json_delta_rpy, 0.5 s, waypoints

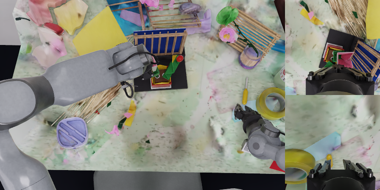R 411 -389 54, 59 -13 -79, 36 93 11, 34. L 538 -32 236, 24 -23 -94, 95 26 17, 2. Camera 124 37 1326, 28 -3 -96, -11 -99 0

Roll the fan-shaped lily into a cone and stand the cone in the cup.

{"right": {"position": {"x": -4.0, "y": -14.4, "z": -12.6}, "rotation": {"roll": -5.7, "pitch": -3.2, "yaw": 2.1}}, "left": {"position": {"x": 0.7, "y": 1.3, "z": 0.6}, "rotation": {"roll": 0.4, "pitch": -0.3, "yaw": -0.1}, "grip": 0.00}}
